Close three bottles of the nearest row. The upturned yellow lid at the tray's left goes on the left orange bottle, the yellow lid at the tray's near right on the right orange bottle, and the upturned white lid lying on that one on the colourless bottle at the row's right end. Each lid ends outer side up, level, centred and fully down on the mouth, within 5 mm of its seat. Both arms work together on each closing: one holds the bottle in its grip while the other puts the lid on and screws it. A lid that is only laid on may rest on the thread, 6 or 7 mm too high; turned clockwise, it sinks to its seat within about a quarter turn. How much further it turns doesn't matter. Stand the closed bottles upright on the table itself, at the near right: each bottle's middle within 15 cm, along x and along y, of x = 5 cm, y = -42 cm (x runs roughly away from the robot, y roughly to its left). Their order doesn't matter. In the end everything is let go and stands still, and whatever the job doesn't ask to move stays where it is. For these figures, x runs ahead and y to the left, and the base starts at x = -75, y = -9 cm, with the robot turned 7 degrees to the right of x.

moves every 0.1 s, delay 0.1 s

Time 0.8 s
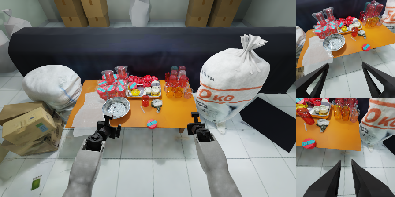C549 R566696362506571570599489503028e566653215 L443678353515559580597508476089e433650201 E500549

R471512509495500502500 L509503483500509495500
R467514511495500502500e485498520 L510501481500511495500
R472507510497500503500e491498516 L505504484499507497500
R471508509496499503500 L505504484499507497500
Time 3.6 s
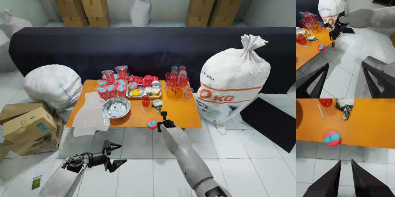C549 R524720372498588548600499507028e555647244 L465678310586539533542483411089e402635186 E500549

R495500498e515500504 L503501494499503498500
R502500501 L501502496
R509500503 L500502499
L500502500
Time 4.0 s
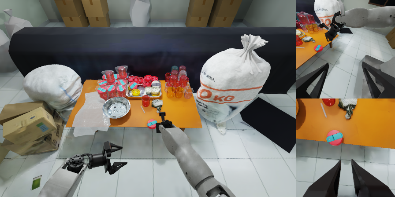C549 R522720371497588548600500508028e557647245 L465678308587538530539482410089e401635186 E500549

R495501498
R495501498
R498501499
hold
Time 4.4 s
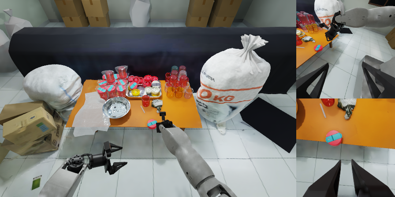C549 R521719371497588548600499508028e558647245 L465678307588538530539482410089e401634186 E500549

hold
B505499502
B510498503
B514497504
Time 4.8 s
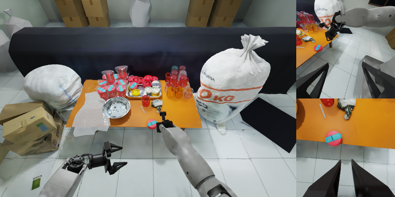C549 R522719371497588548600499508028e558647246 L465678308588538530539482410089e401635187 E500549

B518497503
B519496503
B520496503
B520496503
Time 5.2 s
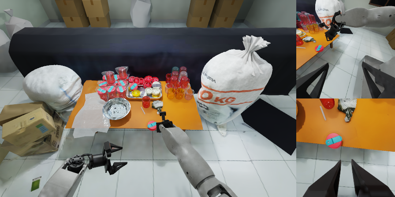C548 R524717375496588548600499509028e563645249 L470676310587538531540481410089e407632188 E500549

B520496503
B520496504
B519496504
B519496504
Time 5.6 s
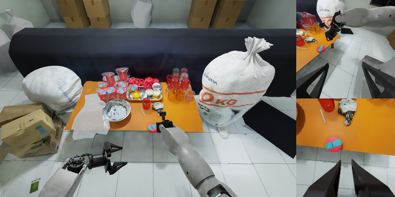C549 R524717373497588548600499508028e560645247 L468676309588538530539482410089e404632187 E500549

B519496503
B520495503
B520495503
B520495504
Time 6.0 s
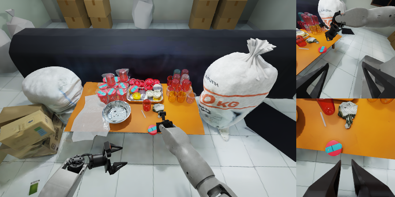C549 R526721374497588548600499508028e564649249 L471680310587538531539482410089e407636189 E500549

B520496504
B519496504
B519496503
B519496503
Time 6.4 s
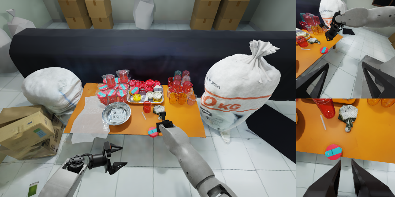C549 R523719372496588548600499509028e561647247 L468678308587538531540482410089e404634186 E500549

B520496503
B520496503
B520496504
B520495504
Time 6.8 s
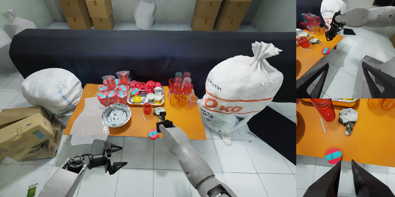C549 R526720372497588548600499508028e564648247 L471679308587538531540482410089e407635186 E500549

B519495504
B519495503
B519496503
B520496503
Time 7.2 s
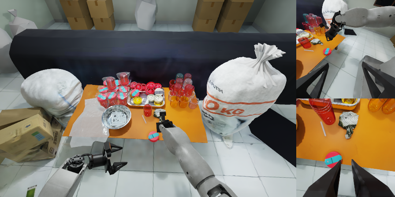C548 R526717377497588548600499508028e563644251 L470676313587538530539482410089e406632191 E500549

B520496503
B520496504
B520496504
B520496504
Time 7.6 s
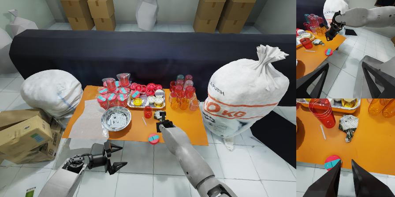C549 R526723373497588548600499508028e564651247 L471682309587538530539482410089e407638187 E500549

B519496503
B519495503
B519495503
B519495503
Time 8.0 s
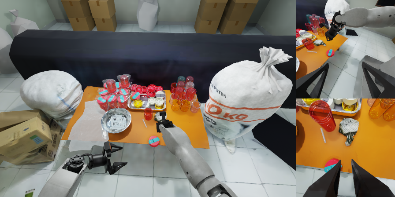C549 R527720372497588548600499508028e563648246 L471679308588538530539482410089e406635187 E500549

B520496504
B520496504
B520496504
B520496503
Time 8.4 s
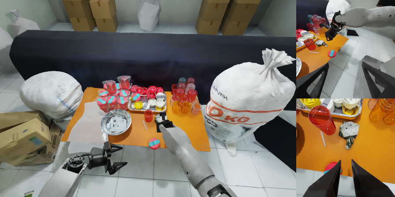C549 R527720373497588548600499507028e563648247 L471679310588538529538482409089e405635189 E500549

B520496503
B519496503
B519495503
B519495504
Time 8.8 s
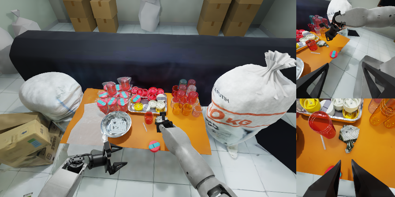C549 R522724373497588548600499508028e558651247 L466682309588538530539482410089e401639188 E500549

B519495504
B520496503
B520496503
B520496503
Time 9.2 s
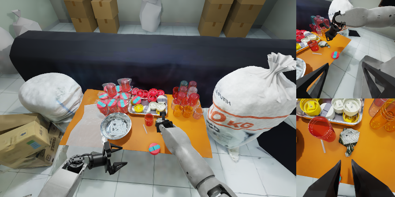C549 R526720372496588548600499509028e564648246 L471679307587538531540482410089e408636185 E500549

B520496504
B520496504
B519496504
B519495503
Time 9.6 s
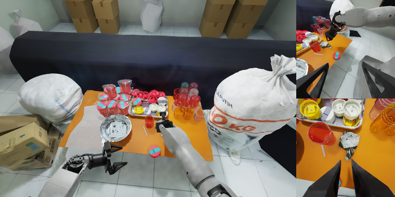C549 R525720369496588548600499509028e563648243 L470679305587538531540482410089e407635182 E500549

B519495503
B519495503
B520496503
B520496504
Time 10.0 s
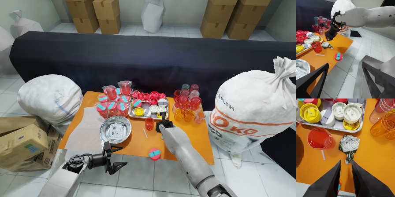C549 R523721372497588548600499508028e559648246 L467679308588538530539482410089e403636187 E500549

B520496504
B520496504
B520495503
B519495503
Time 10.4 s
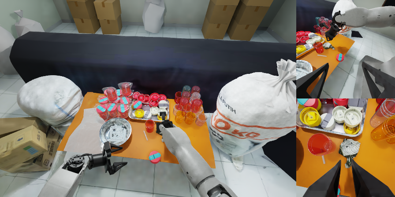C549 R525720372497588548600499508028e563648246 L470679308587538531539482410089e406635186 E500549

B519495503
B519496504
B519496504
B520496503
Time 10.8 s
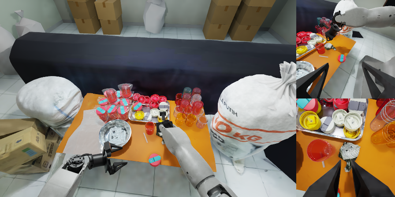C548 R528714373497588548600499508028e564642247 L472673309588538530539482410089e407629188 E500549

B520496503
B520496503
B520496503
B519495504
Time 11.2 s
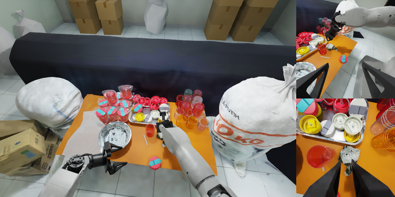C549 R525720372496588548600499509028e563648246 L469679307587538531540481410089e407635185 E500549

B519495504
B519495504
B519496503
B520496503
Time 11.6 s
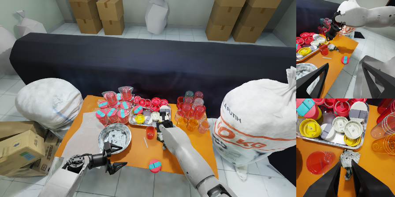C549 R526719373497588548600499508028e562647247 L470678309588538530539481410089e406634188 E500549

B520496503
B520496503
B520495504
B519495504
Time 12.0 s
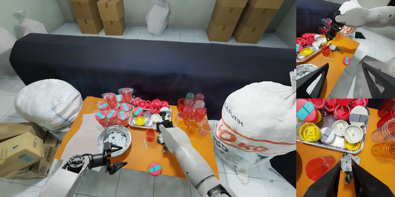C549 R526719373497588548600499508028e563647247 L470678310588538530539481410089e406634188 E500549

B519495503
B519496503
B519496503
B520496504
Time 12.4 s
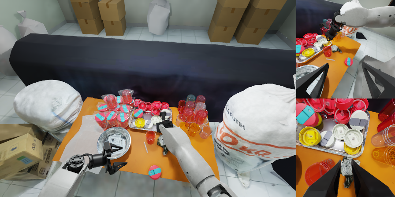C549 R527722371496588548600499509028e565650246 L471681307587538531540481410089e409637185 E500549

B520496504
B520496504
B520495503
B519495503
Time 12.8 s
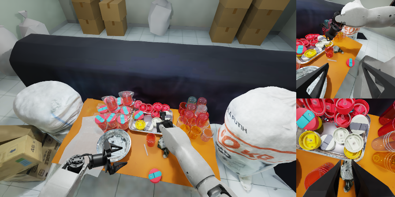C549 R524718374497588548600499508028e561646248 L469677310588538530539481410089e405633189 E500549

B519495503
B519495503
B519496504
B520496504
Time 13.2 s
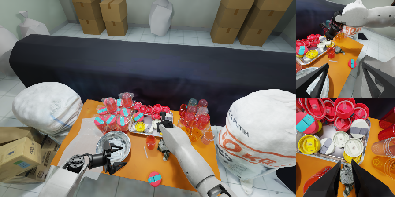C549 R524722369497588548600499508028e561649243 L469681305588538530539481410089e404637184 E500549

B520496503
B520496503
B519496503
B519496504
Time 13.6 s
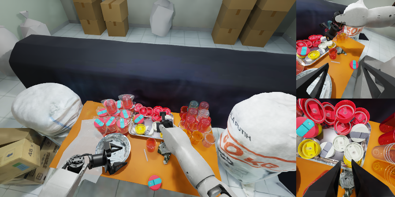C549 R530718373497588548600499508028e566645247 L474676310588538530539481410089e409633188 E500549

B519496504
B519496504
B515496502
B510497501
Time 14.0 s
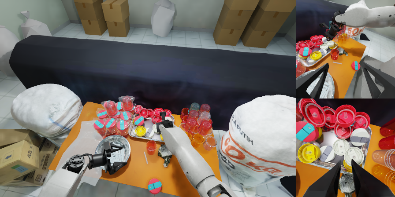C549 R523722373497588548600499508028e561650247 L468681309587538531540481410089e404637187 E500549

B505498501
hold
hold
hold
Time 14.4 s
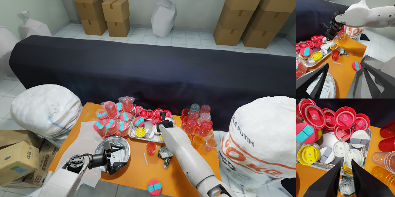C549 R526721375496588548600499509028e565649249 L471680310587538531540482410089e409636188 E500549

R500507499e501508499 L500507500e501507499
R500514500e501515499 L500514500e501514499
R501520500e501520499 L500520500e500520499
R501516500e500516499 L500516499e500516499
R500510499e500510499 L500510499e500510499
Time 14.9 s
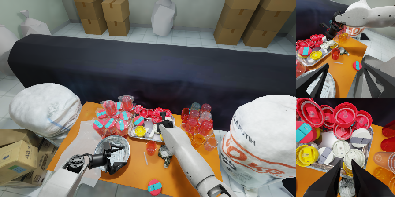C549 R525720373497588548600499508028e562647248 L470679310588538530539481410089e406635188 E500549

R499505500e500506499 L501506499e500506499
R499504500e500506499 L501505500e500505499
R500504500e500506499 L500505500e500506499
R499504500e500506499 L500505500e500505499
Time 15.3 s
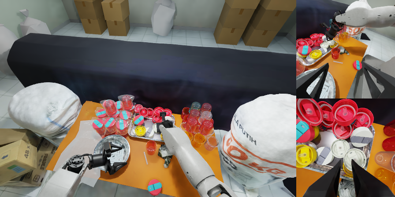C549 R524721373497588548600499508028e562648247 L468679309587538530539481410089e405635187 E500549

R499504499e500505499 L500504500e500504499
R499504499e500505499 L501503500e500504499
R499504500e500506499 L501503500e500505499
R499504500e500507499 L501504500e499506499
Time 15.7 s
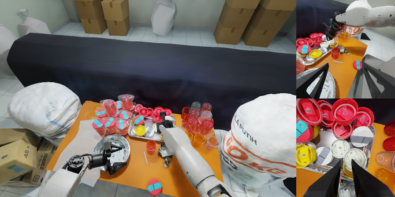C549 R524720370497588548600499507028e560648244 L467679307588538530539481410089e403635186 E500549

R499504500e500507499 L500505500e500506499
R499504500e500505499 L500504500e500505499
R499503500e500505499 L500504500e499504499
R499503500e500506499 L501504500e499505499
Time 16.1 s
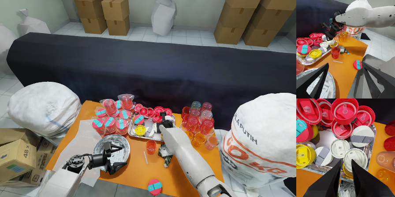C549 R524720370497588548600499507028e560648244 L467679307588538530539481410089e403635186 E500549

R499504500e500507499 L500504500e499506499
R498504500e500507499 L500505500e500506499
R498502500e500504499 L501503500e500503499
Re500503499 Le499502499
